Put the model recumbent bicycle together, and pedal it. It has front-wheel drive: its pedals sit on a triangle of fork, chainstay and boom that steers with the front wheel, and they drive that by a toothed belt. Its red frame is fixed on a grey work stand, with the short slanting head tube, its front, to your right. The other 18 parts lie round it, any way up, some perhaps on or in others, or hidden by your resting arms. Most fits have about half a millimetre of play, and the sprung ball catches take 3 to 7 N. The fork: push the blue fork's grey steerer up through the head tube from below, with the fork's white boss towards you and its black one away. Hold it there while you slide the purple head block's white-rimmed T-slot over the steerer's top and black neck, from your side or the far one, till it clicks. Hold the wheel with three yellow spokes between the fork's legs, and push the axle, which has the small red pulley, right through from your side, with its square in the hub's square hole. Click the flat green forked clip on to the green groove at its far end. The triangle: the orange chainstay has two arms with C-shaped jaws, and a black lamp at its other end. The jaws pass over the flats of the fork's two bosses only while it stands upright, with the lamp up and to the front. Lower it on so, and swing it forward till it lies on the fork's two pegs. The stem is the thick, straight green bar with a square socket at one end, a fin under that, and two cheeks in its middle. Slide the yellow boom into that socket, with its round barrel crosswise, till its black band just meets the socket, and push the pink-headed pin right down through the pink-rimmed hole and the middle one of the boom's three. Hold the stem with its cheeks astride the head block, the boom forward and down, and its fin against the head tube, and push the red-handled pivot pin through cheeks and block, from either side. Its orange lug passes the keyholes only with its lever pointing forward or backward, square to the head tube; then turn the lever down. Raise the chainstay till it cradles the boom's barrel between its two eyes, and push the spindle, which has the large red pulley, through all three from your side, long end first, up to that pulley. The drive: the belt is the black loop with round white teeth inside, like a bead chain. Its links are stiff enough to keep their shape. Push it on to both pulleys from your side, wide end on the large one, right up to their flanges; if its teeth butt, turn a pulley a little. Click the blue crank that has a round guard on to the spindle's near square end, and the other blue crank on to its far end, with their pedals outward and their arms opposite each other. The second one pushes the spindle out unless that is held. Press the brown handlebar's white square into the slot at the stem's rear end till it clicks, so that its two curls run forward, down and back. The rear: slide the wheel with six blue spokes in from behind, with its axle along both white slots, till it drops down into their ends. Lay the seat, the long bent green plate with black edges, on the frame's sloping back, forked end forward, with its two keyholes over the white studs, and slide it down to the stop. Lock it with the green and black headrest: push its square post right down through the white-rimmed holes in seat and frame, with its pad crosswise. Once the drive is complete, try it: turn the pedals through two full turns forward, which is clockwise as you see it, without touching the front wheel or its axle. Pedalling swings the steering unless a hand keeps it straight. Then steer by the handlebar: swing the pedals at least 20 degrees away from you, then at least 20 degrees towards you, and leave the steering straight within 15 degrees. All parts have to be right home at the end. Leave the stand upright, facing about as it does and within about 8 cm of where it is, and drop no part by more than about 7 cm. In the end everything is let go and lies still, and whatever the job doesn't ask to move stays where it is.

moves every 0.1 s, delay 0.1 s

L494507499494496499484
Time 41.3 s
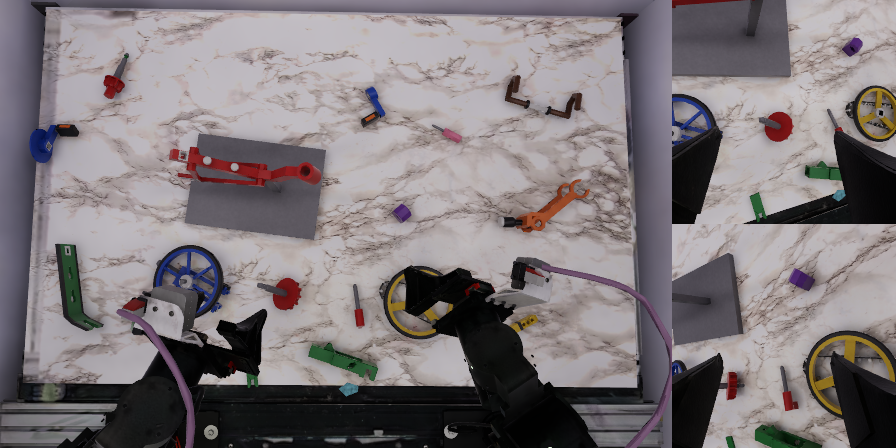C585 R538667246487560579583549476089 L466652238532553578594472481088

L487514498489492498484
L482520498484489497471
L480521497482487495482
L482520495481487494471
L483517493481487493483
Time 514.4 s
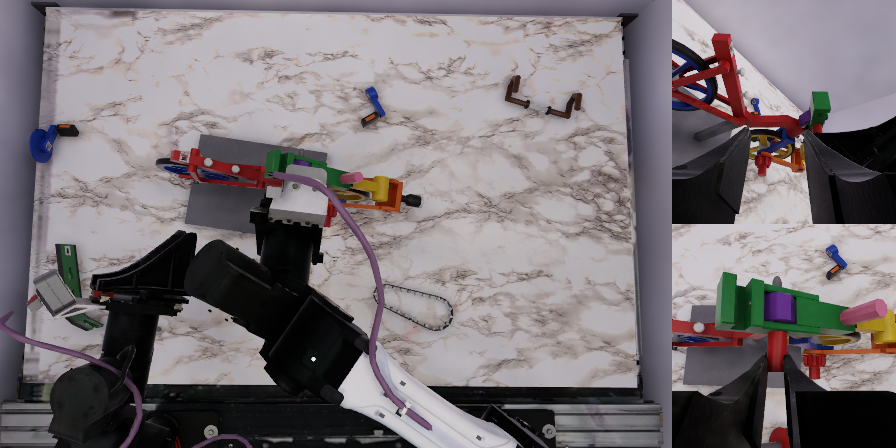C585 R488649273508551586599505488014 L451644261515502599552415494039

L500496500
L500496500
L500496500
L500497500
L500497500
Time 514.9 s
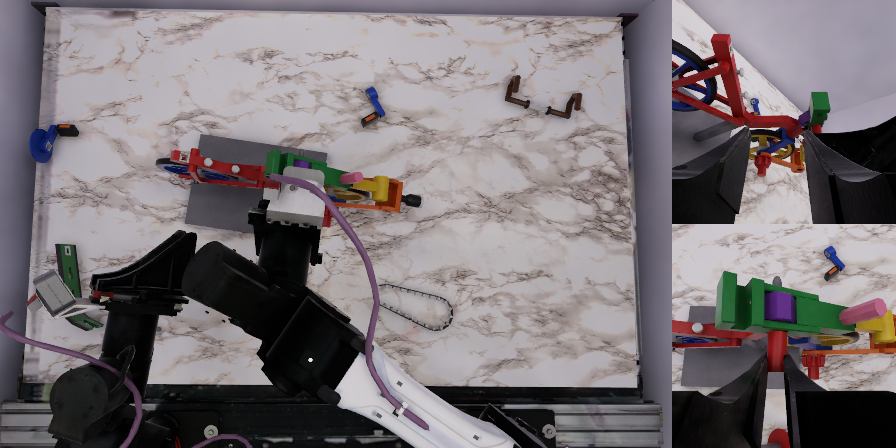C585 R488649273509550586599504487014 L451643261515502599552415494039

L499498500
L499498500
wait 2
R501501500501501500516 L490489495
R500501500501501500516 L480479490501499500500
R500501500500501500515 L481480490
R497499494 L481481486
R495497489498498502500 L483490486495504501500
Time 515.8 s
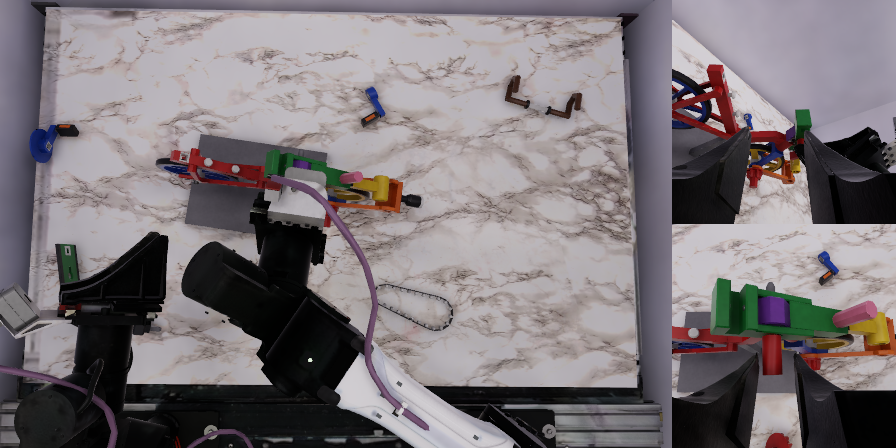C585 R489648274512548587599503485029 L445634259511495599551414490039

R493490477498498502500 L477492485493504502500
R493482468499498503500 L475487483493504501500
R492491468496493501500 L489496486493506501500
R494505472493489498500 L502507491492507500500
R497518477490485495500 L510519496491507499500
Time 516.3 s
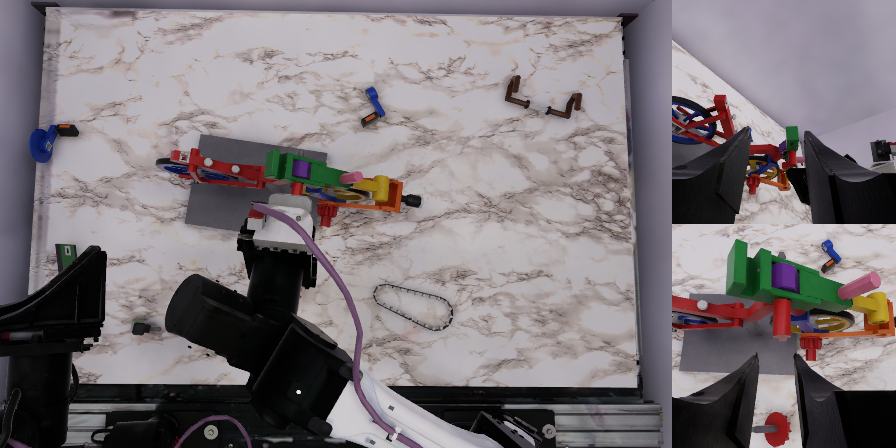C585 R486648264509551586600498490029 L433622254509493599553416489039

R497521479488482495500 L509521499492506499500
R490518478488479498500 L507517500493504499500
R485515478488477499500 L505515500494503499500
R483516477488476500500 L503513501495502499500
R481516476488476500500 L502510501496501499500
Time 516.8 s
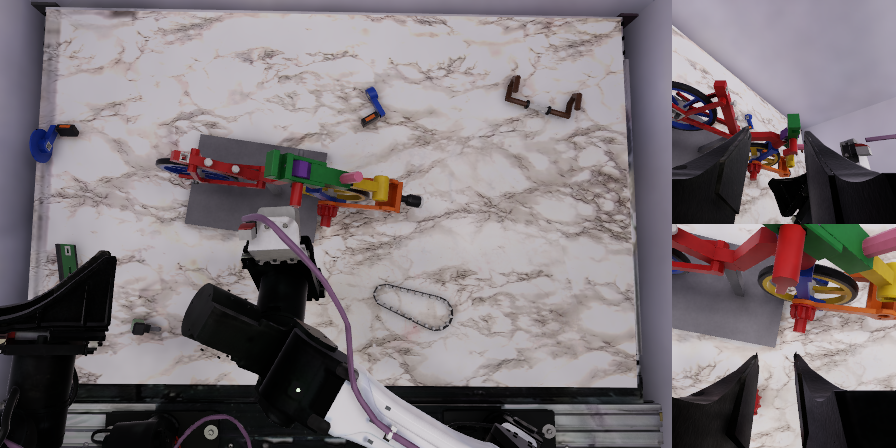C585 R488661258503562578598483509029 L435626253513498599552415492039

R481518475487476500500 L501508501
R480518475487475500500 L501506501
R481518475487475499500 L500504501
R481518475487475499500 L500503501
R481517474487476499500 L498503501
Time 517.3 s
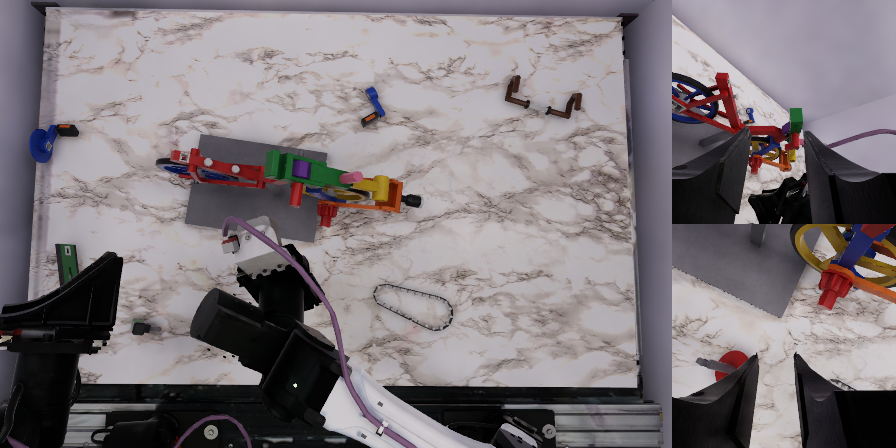C585 R485672252495573568592477532029 L436627253515500599552415493039

R481519474487476499500 L498503501
R481523473486476498500 L498502501
R482527473485475498500
R483521479488481500500 L499499501
R484524480488482499500
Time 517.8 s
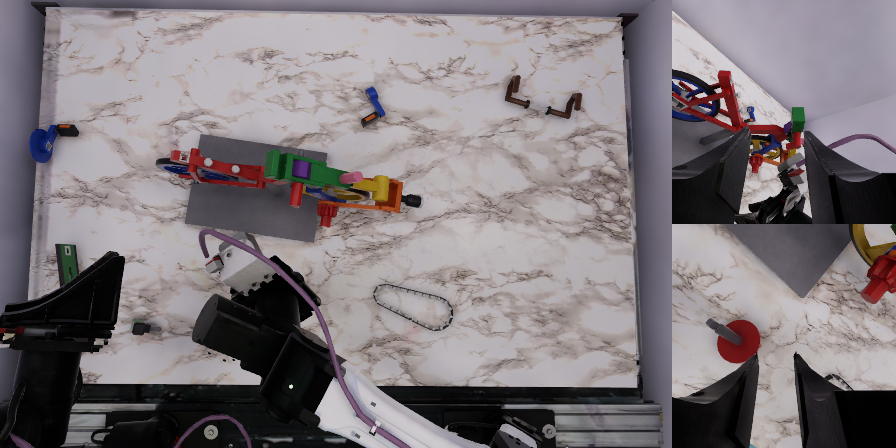C585 R483679244486583554579477556029 L436628253515501599551414493039

R484525481489483498500
R484526481489483498500
R486522483490487499500
R488519484491488500500 L499498500
R489517486491489501500 L499498500
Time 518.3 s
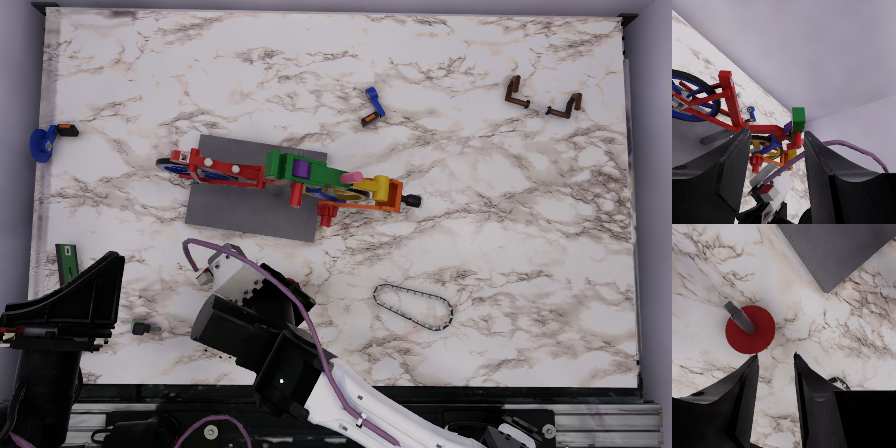C585 R481685240484587546570477567029 L436628253514501599551414494039

R489516486491490500500 L500498500
R489517486491490500500
R489517486491490500500
R489515485492490501500
R490512486492491501500
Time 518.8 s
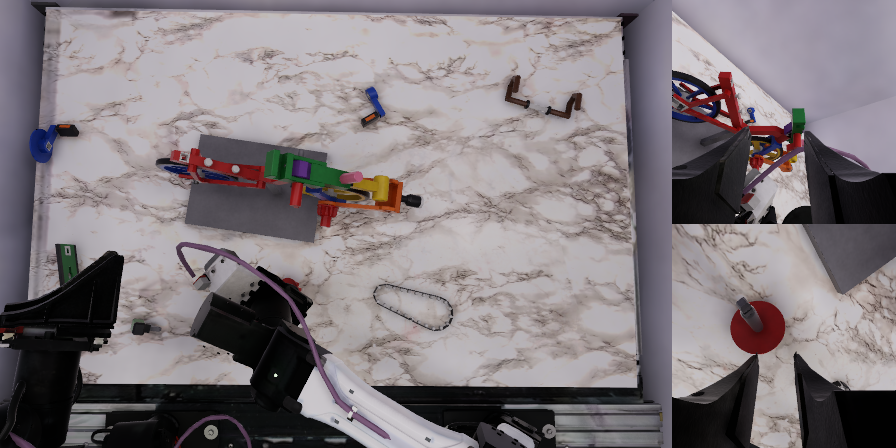C585 R480689239484590541564478573029 L436628253514501599551414494039

R490510487493493502500
R491510489493494502500
R492508490494495502500
R492507491494496502500
R492507491494496502500
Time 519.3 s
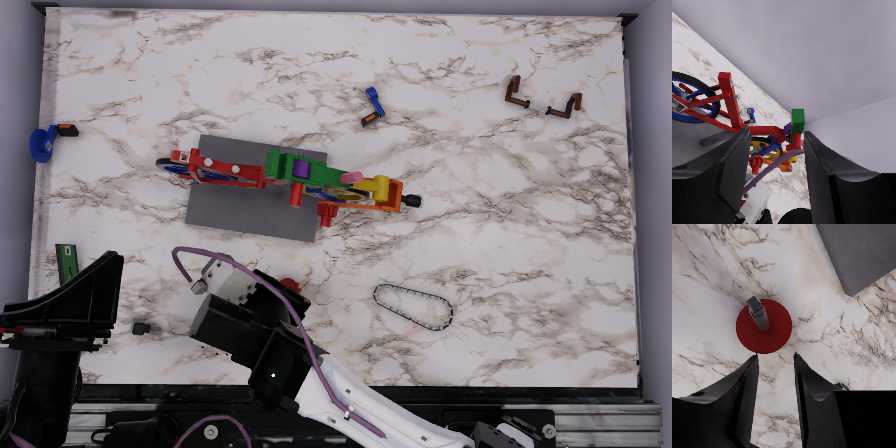C585 R479690238483590540562478575029 L436628253514501599551414493039

R493507491494496503500
R493505492495497503500
R494502494496498503500
R496501496498499502500
R497500498
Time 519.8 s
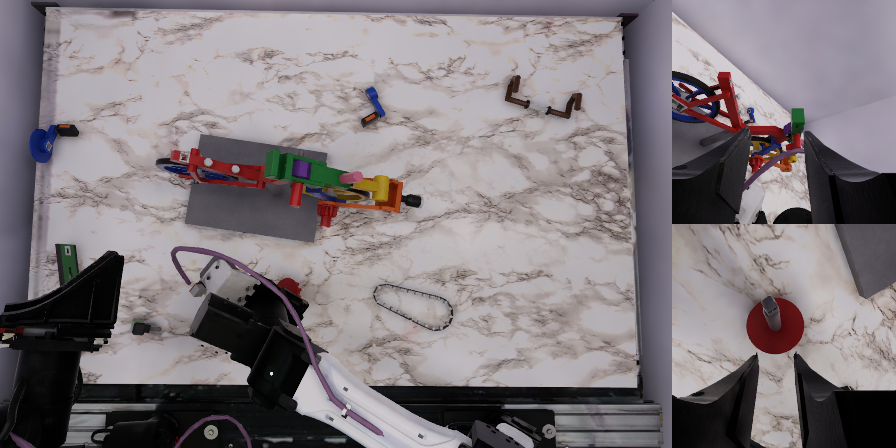C585 R478691235481592534560483578029 L436628253514501599551414493039

hold
hold
hold
hold
hold
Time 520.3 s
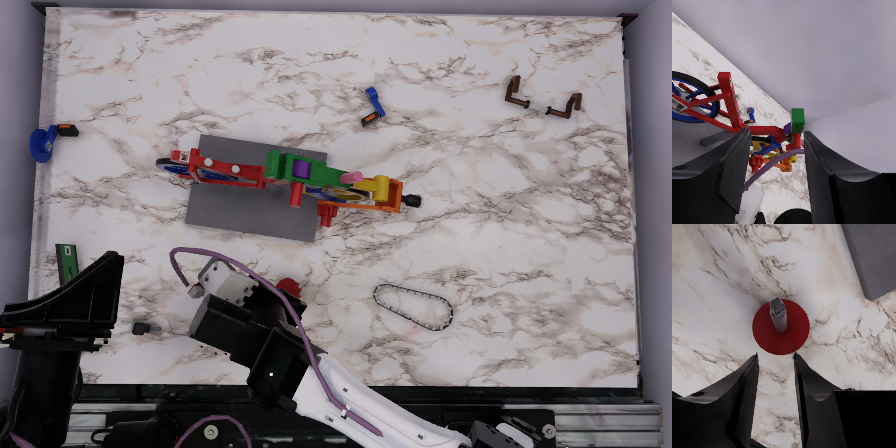C585 R477691235480592534560484579029 L436628253514501599551414493039

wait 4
R501504503498497500500
R501507505496494501500
R500511506494491502500
R499513508493490503500
R498516510494492503500
R496517509496495503500
R495516507497497502500
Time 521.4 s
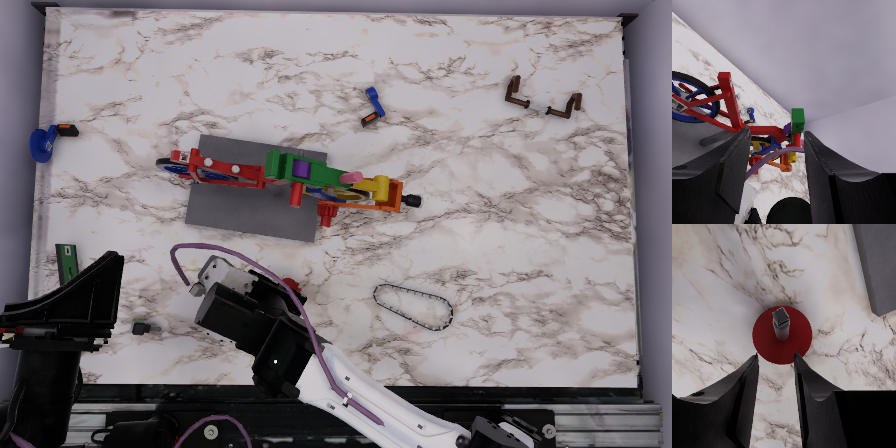C585 R477695237475593527553489584029 L436628253514501599551414493039

R495514506498498502500
R496511506
R497510506
R497510506
R497511506
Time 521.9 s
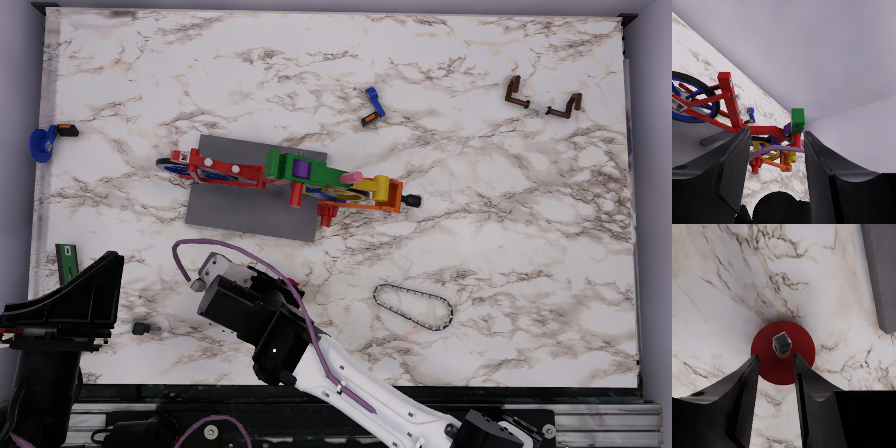C585 R475699237474593526551490585029 L436628253514501599551414493039

R499509505
R500506505
R501503504
R501502504
R501502504
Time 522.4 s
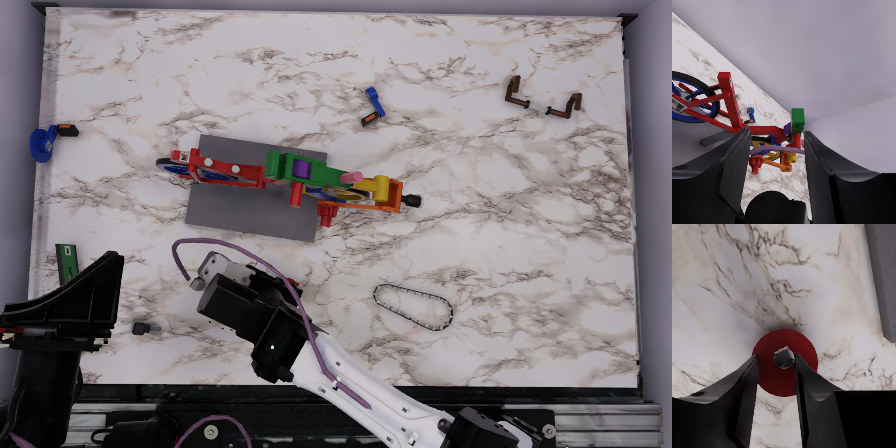C585 R474701238473593526551490586029 L436628253514501599551414493039

R501502504
R501502503
R501502503
hold
hold
hold
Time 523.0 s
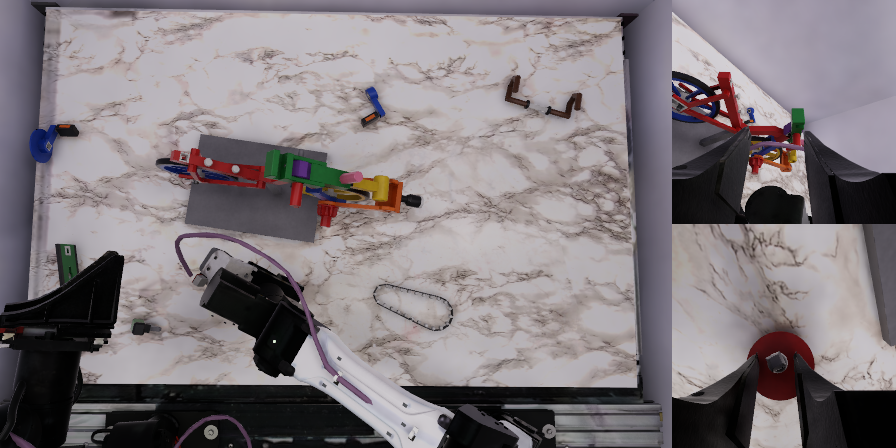C585 R475702238473593525551492586029 L436628253514501599551414493039

hold
R500499500500500500471
R500499500500500500471
R500499500500500500481
R500499500500500500489
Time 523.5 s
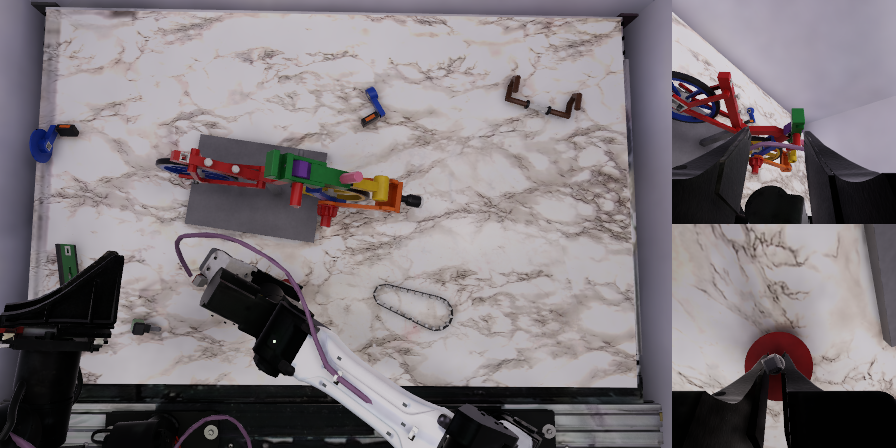C585 R475702238473593525551492586011 L436628253514501599551414493039

R500499500500500500489
R500499500500500500489
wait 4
R500484500
R500469500
R500468500500501501490
R502463501498506505490
R508464501495511508490
R511455501492515512490
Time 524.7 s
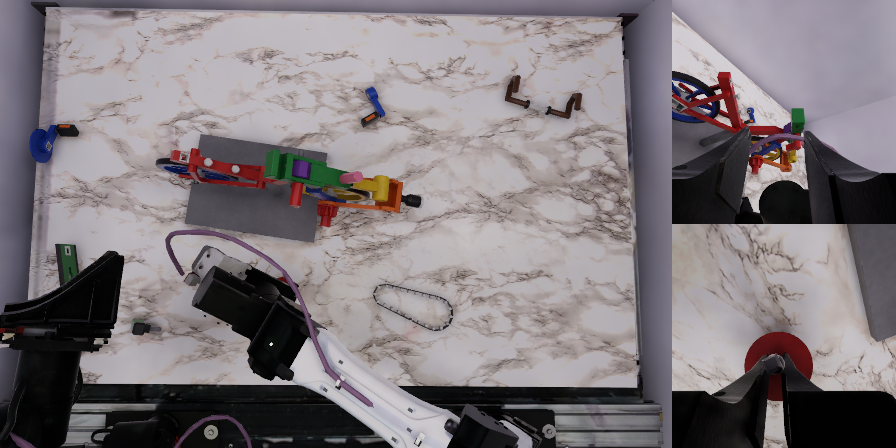C585 R474696239473593524552494585012 L436628253514501599551414493039

R509442504493518517490
R506431503493519521490
R504427500494519523490
R504431497492518523490
R506437495491517521490
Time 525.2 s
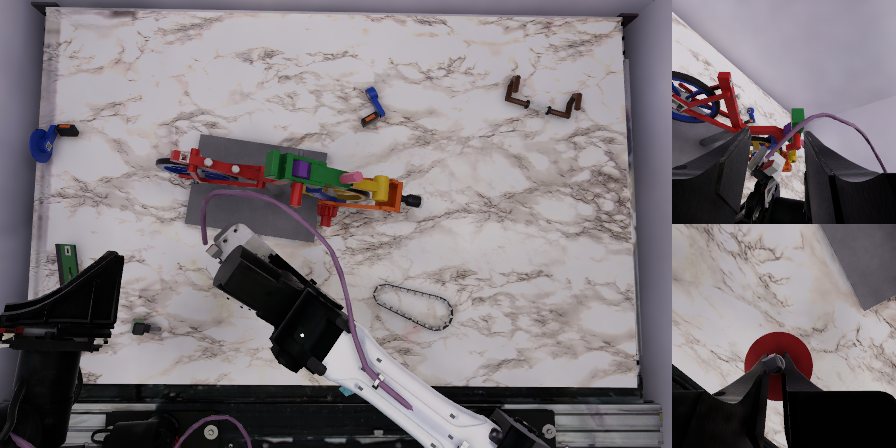C585 R478682242462590523569511572012 L436628253514501599551414493039

R508442493490516520490
R509444492489516520490
R509443490489516520490
R511442489488516520490
R512445488487515520490
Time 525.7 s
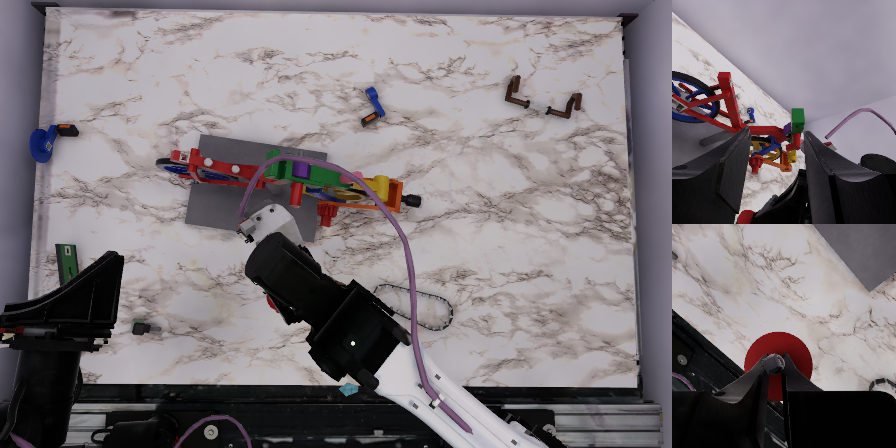C585 R481666242449583523577532555012 L436628253514501599551414493039

R513447487486515520490
R514451486485514520490
R514454484484514519490
R514458484483513519490
R513459484483513518490
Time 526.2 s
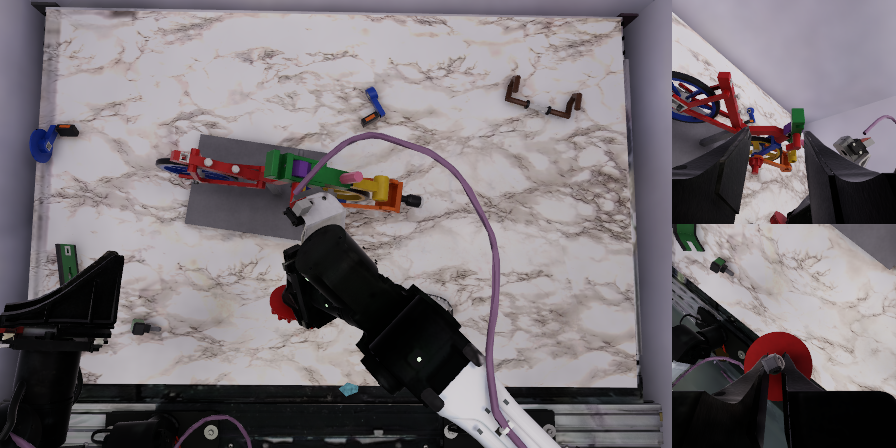C585 R486652241437575521576555534012 L436628253514501599551414493039

R513463485482512518490 L511503496503504505500
R512465487482512518490 L522507492505508510500
R512469488481512517490 L532510488507511514495
R511472491481512517490 L534514487508511517495
R510475494481511517490 L532516489509510518494
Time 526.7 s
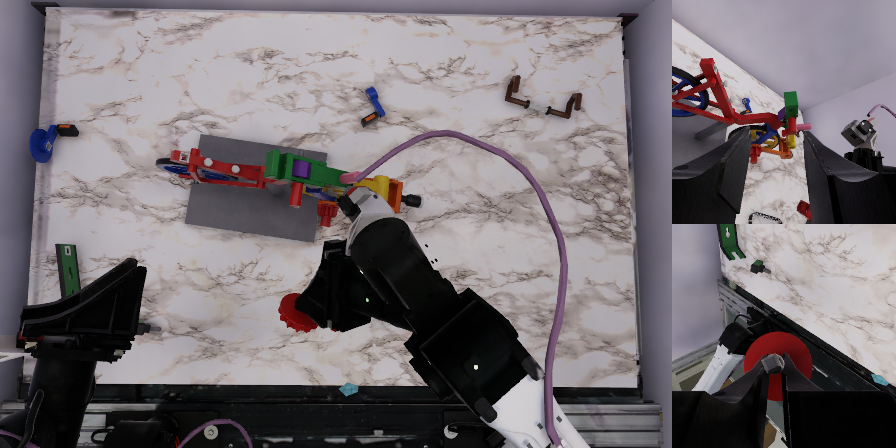C585 R491644240429569518571570508012 L445628249526497596557420482035

R510478496481511516490 L531516490509510518500
R509481500482511516490 L529515490510509518500
R509483502482512515490 L530514490510509518500
R509487504482512515490 L530514489511509518500
R509489507482512514490 L530513490511509518500
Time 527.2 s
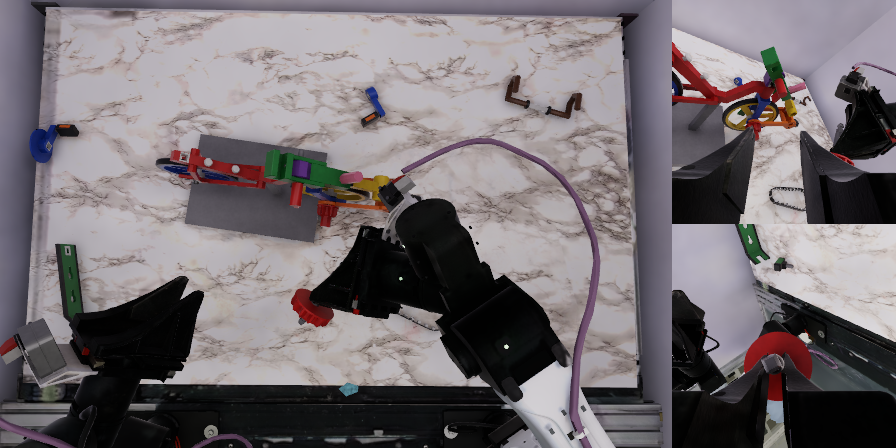C585 R496645243425564515561576478012 L460632243544493590567436462033

R510493509483512513490 L530514490511509518500
R510495511483512512490 L530514490511509518500
R506493506488508510490 L531515490511509518500
R501489501493504509490 L531516490511508518500
R497487496497501507490 L529518492510508517500
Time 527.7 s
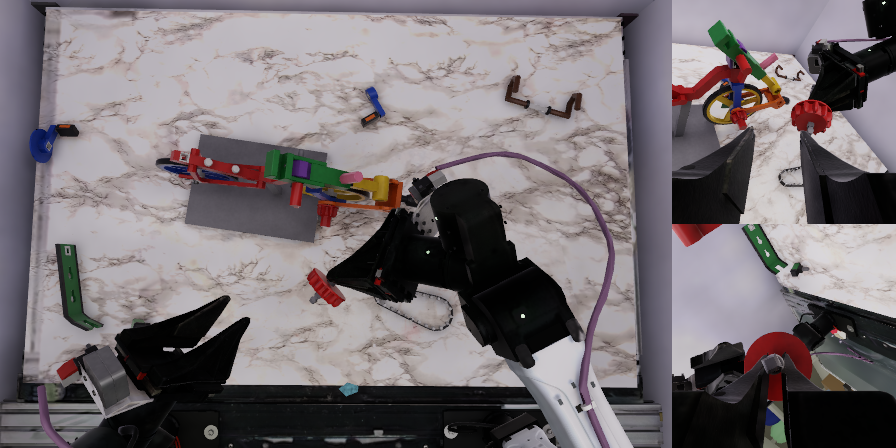C585 R501647248423562515551574456012 L471634237558490581569454444033

R496489494499499506490 L525518495508506516500
R497490494500499505490 L520516497507505514500
R497491494500499505490 L512512499505502510500
R498491494500499504490 L510510499505502508500
R499490495501499503490 L508507499504502506500
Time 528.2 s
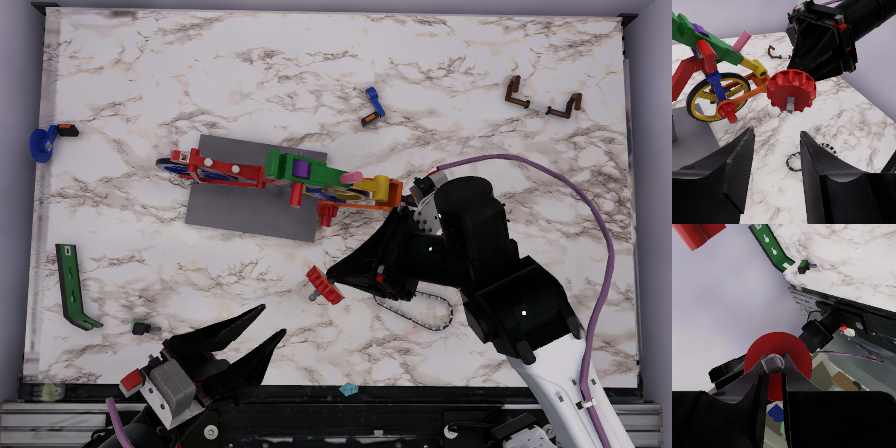C585 R501647248421559514547575453012 L481638234568495573569470434033

R500490496502499502490 L510507499504502506500
R500493497 L511509499503503506500
R500497499 L510508499503502505500
L509506499503502504500
R499502501 L509505498503502504500
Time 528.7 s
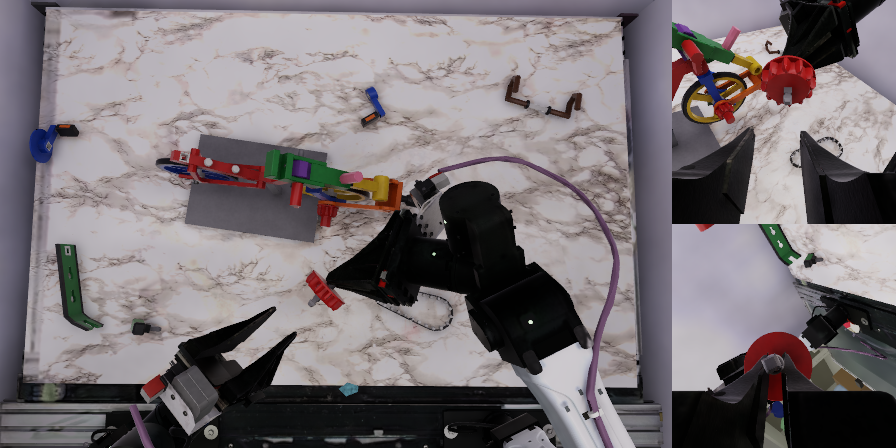C585 R501644247419557514546576455012 L485640232571496571568477430033

L507505499502502503500
R499502501 L504504501501501503500
L502503502
L501502502
L501501501
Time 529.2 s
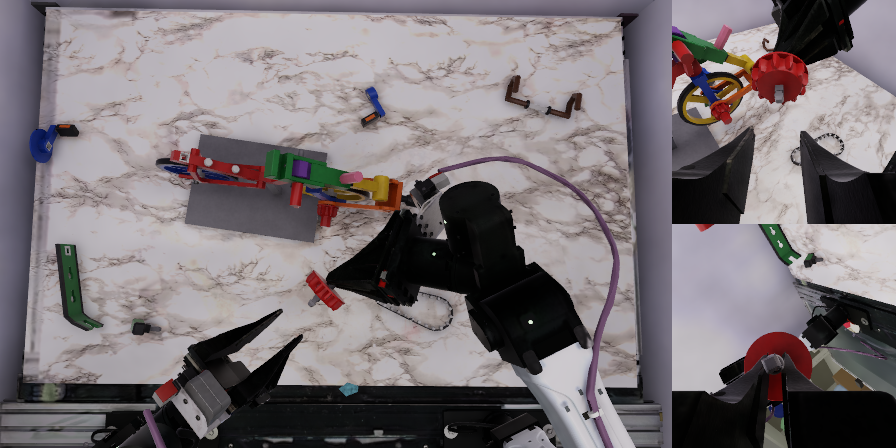C585 R501644247419557514546576455012 L486641232572497569567481429033

hold
hold
hold
hold
hold
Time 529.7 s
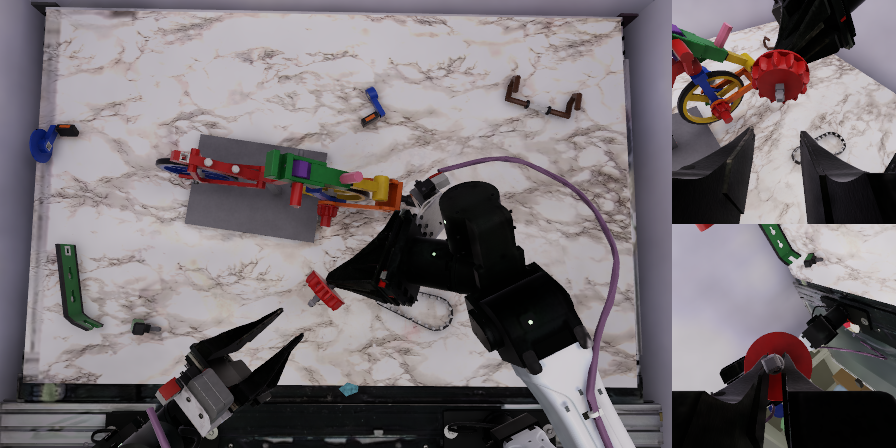C585 R501644247419557514546576455012 L487641232572498569568481429033

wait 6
L506498506497500495490
L511497511494500491490
L513497512493501490493
L513494512494501491500
L511493509497501493500
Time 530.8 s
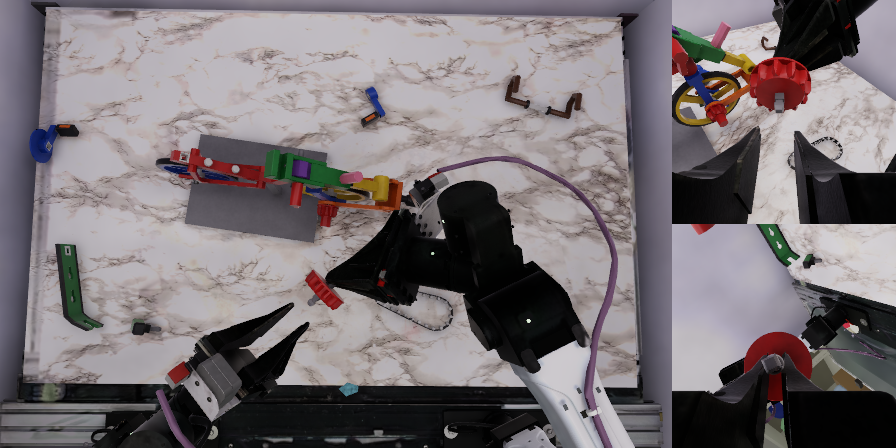C585 R500644247419557514546576454012 L490643235572499570567476430023

L510488506499502493500
L509490506500501495500
L508494505499501496500
L508495506499501497500
L508495506499501497500
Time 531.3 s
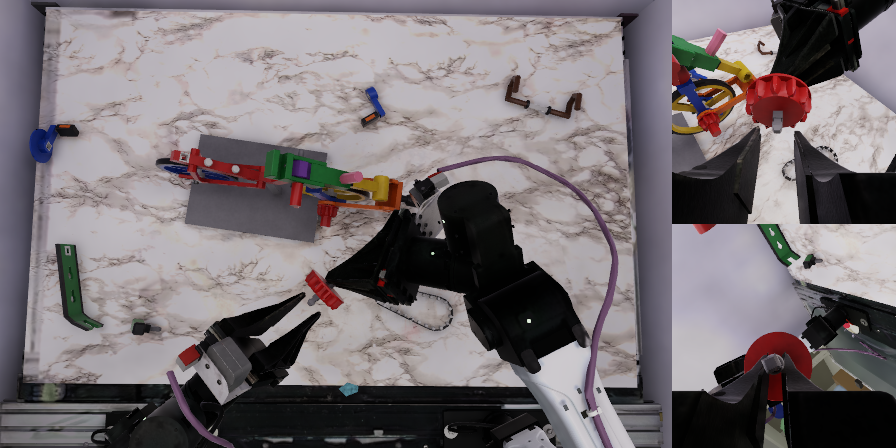C585 R500644247419557515546576455012 L493642238572497569566473430023

L507495505499501497500
L504495503499501497500
L502496501499501497500
L501496500
L501497500
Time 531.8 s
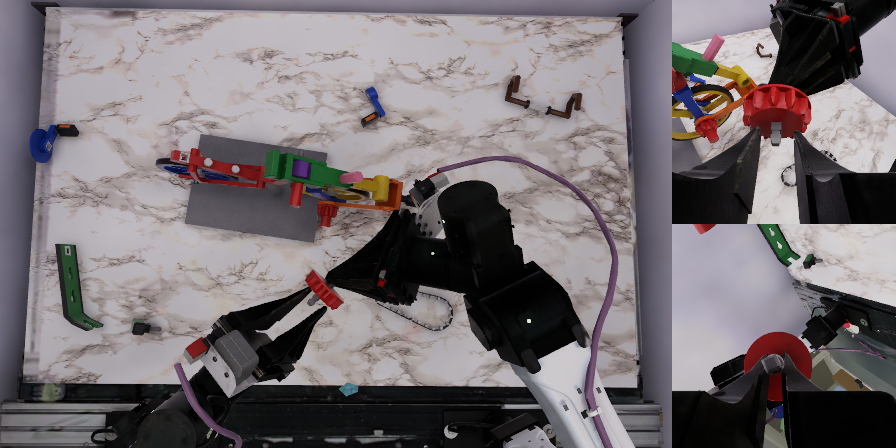C585 R500644247419557515546576455012 L495641239572496569566473430023

L501497500
L501498500
hold
hold
hold
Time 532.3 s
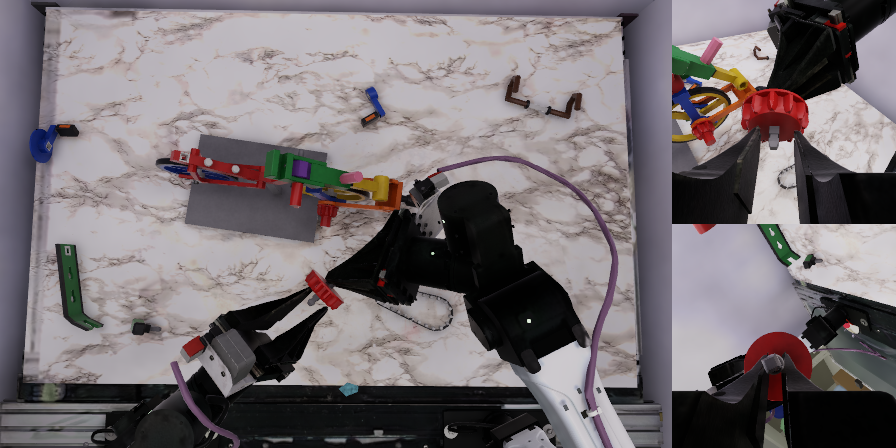C585 R500644247419557515546576455012 L495640239572495569565471430023

L500501500500500500477
L499501500500500501477
L499501500500500501486
L501500498500501500493
L501500498500501500493
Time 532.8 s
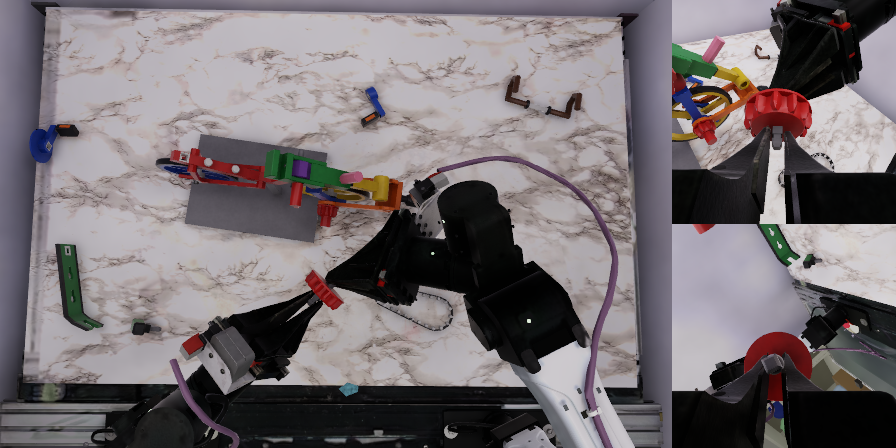C585 R500644247419557514546576454012 L495640240572496569566471430008

L501500498500501500493
L501500498
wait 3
R500499500500500501516
R500499500500500501516
R500500500500500500515
hold
L498500502
L498500502
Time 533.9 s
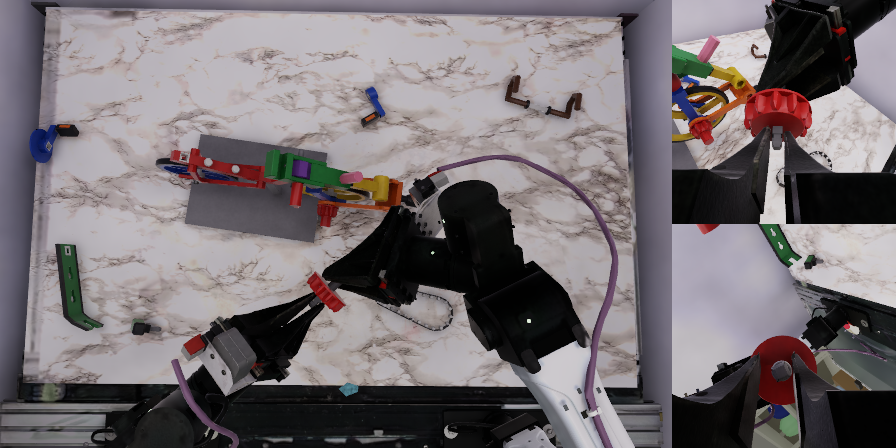C585 R500644247419557515546577455026 L495640239573496568564471429008

L498500502
R510494497
R520488496
R531483500496503500500
R538481503493506501500
R539486510488510503511
R534493512484511504511
R529500515481512505514 L506508502500493500493
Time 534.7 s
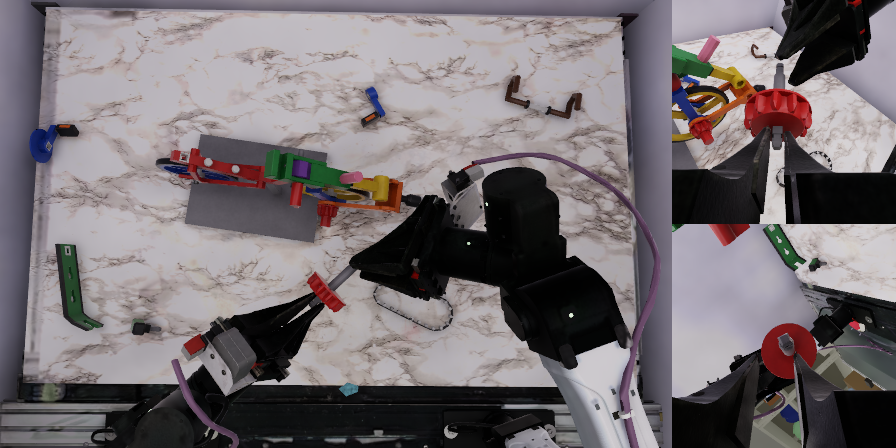C585 R511639252420557518541574447036 L495641239573496568564471429008

R526504519479514506507 L512516504499486500493
R525512523477515506508 L518524507498481500493
R525517525475515506500 L519531511498477501493
R525522525475515506500 L513532516498473500493
R525526524474515506500 L510528516500471499493
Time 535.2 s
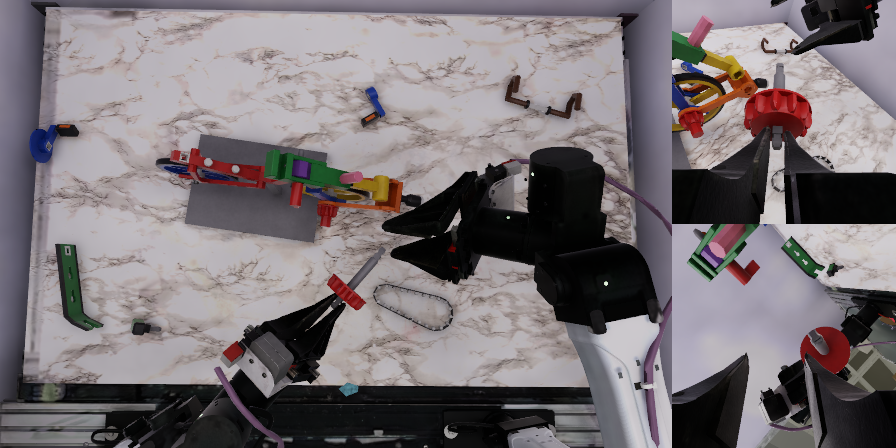C585 R521642261420556521525564427046 L504649239562500579575471441008

R524529522474515506500 L509523515501471498493
R524532521473515506500 L509519514501471497493
R524538518472514506500 L510513514501471496493
R524542517472514506500 L511510513502472495493
R523546514472514506500 L511513512501473495493
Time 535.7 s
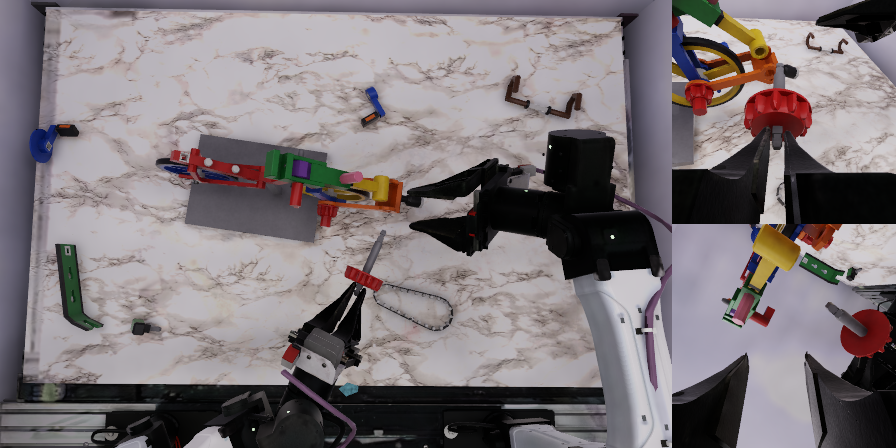C585 R529653270421558521509544411046 L511660243536502593590474466008

R522546511473513507500 L510518510500474496493
R516533506479510506500 L504513507500480497493
R514530504481509506500 L499507503500487497493
R513526502482508505500 L494501501500493498493
R513527501482507505500 L496500500500496498493
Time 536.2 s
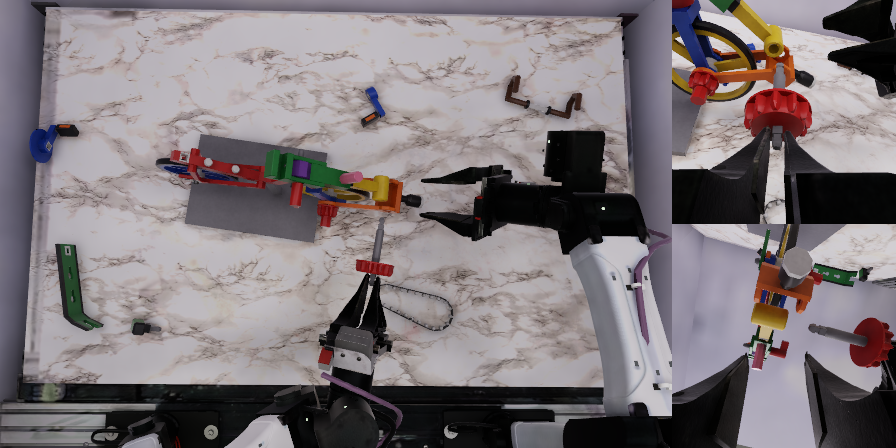C585 R535665274421558517497525403046 L514665245515501599595471486008

R512525500483507505500
R511524497484506505500
R509520495485505505500
R508517495487505504500 L502501499
R508518495487505504500 L502502499
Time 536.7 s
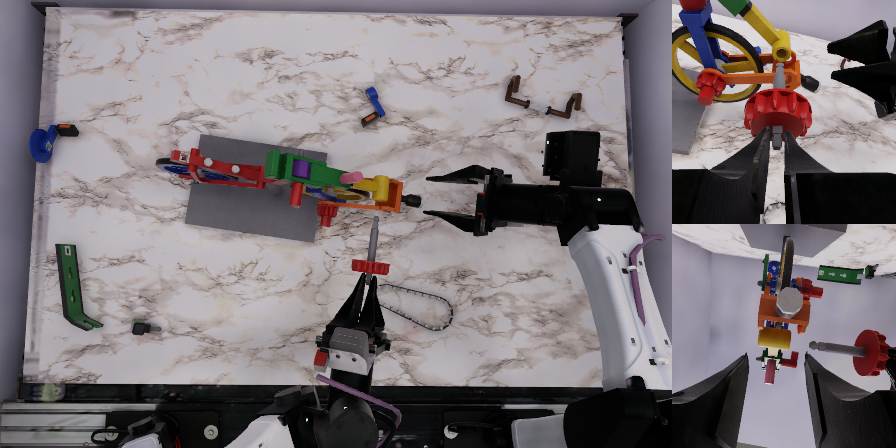C585 R538671276420558515492514401046 L513664245513501599595470488008

R508517494487505504500 L502502500
R508516495487504504500 L501503500
R508517495487504504500 L501503500
R507515495488504504500 L500503500
R506511494490504504500
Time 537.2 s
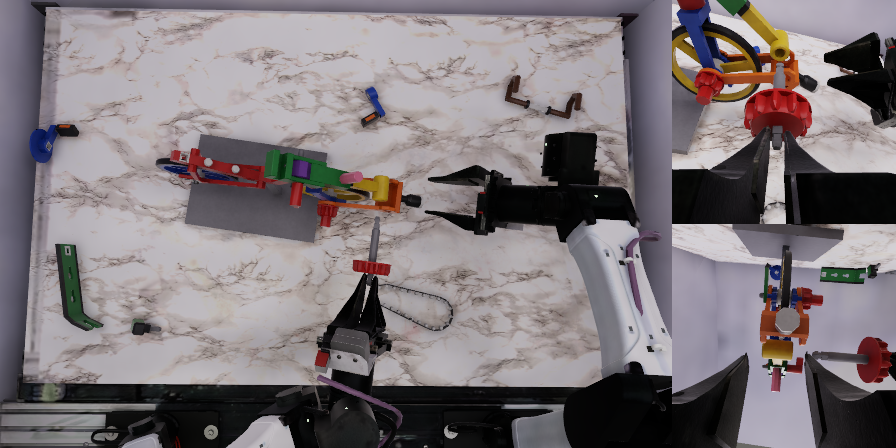C585 R539675276420559514489508401046 L513665245513501599595470488008

R505507494491503504500
R504507493491503504500
R504506494492503503500
R504506494492503503500
R504505495493502503500
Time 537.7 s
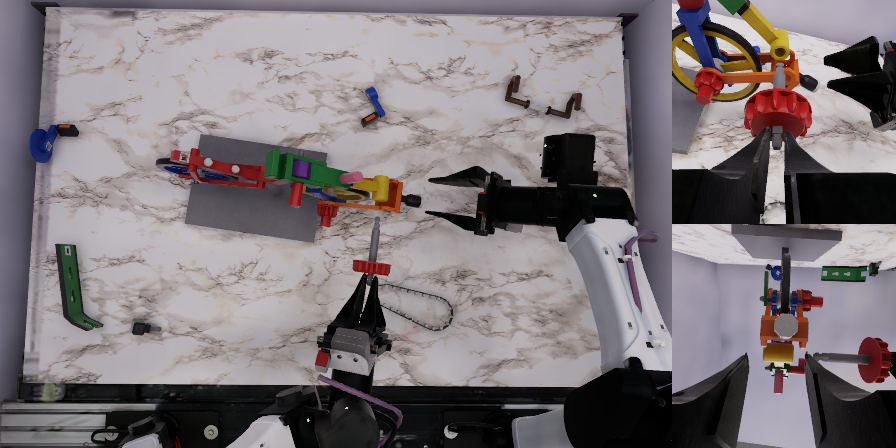C585 R540676275419558513487505401046 L513665245513501599595470488008

R502504496495501502500
R500502497496501501500
R499501496
R499500497
R499499498
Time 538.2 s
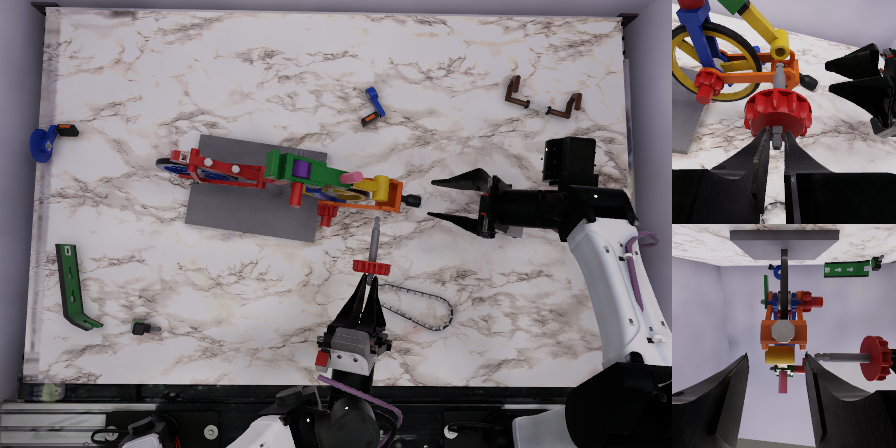C585 R540677275419557512485500401046 L513665245513501599595470488008

R499498499
hold
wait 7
R495502500
R490505500
R489506501
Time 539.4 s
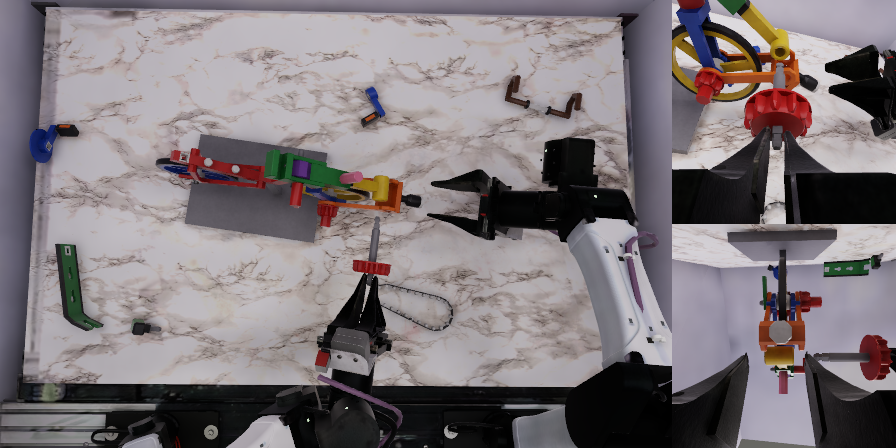C585 R540678274419557512484498401046 L513665245513501599595470488008

R486506502
R486504503503498500500
R487505503503499500500
R488505503503499499500
R488506503
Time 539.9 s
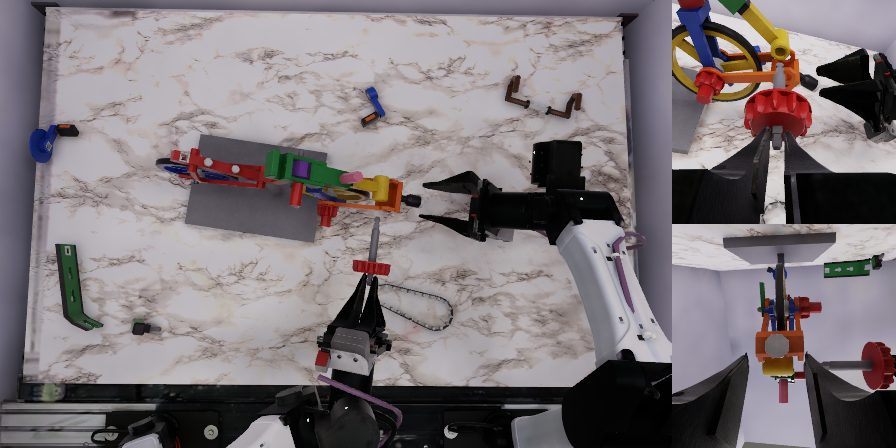C585 R537680274418557511485497401046 L513665245513501599595470488008

R487506503503499499500
R489506503503499499500
R492505502503499499500
R495504502
R496503502
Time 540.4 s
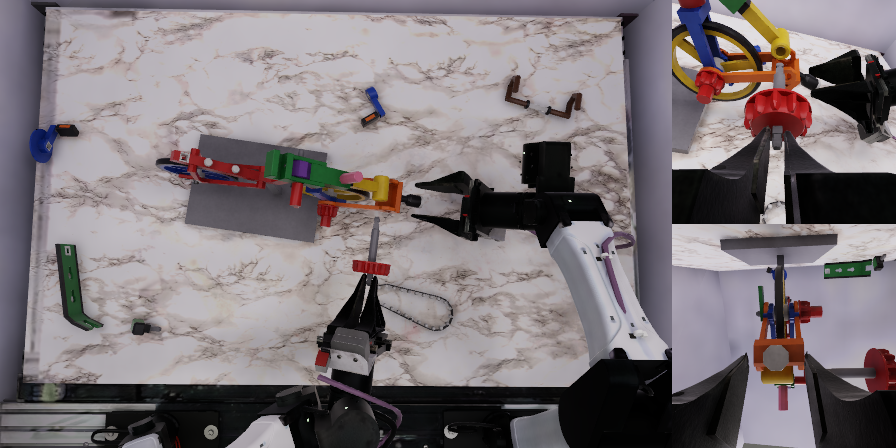C585 R535681275418556511485497401046 L513665245513501599595470488008

R496503502
R496503501
R496503501
R497503500
R499503501
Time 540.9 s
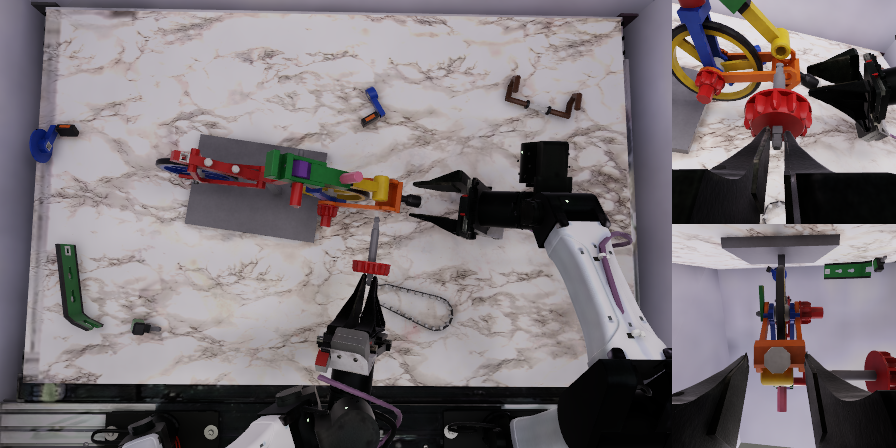C585 R533681275418556511486499401046 L513665245513501599595470488008

R501502501
R501501501
R501501500499500500460
R501501500499500500460
R501501500499500500466
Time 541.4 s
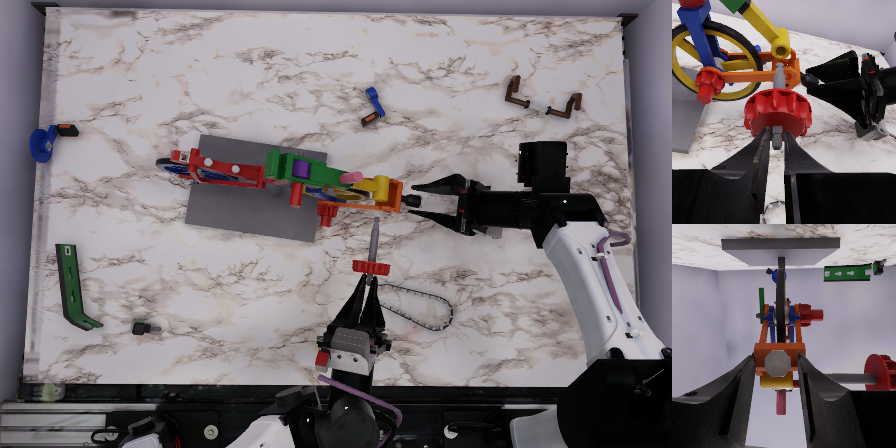C585 R533682275419557512486500401027 L513665245513501599595470488008

R501500500500500500482
R501500500500500500482
R501500501500500500482
hold
R501500501
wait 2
R500499501500500499490
R501497501500499498490
R501496502500499497490
R501495502500498496490
R500496502499498497490
